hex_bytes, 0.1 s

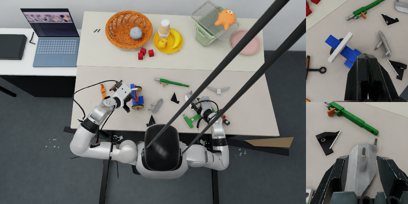R 237 990 329, -45 48 76, 87 1 50, 37. L -96 854 308, 54 67 51, 68 0 -73, 0. Camera 1046, 1 95 31, 100 -1 0

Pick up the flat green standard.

8A37957CB8D17EE6950C2800800800800800800FFF
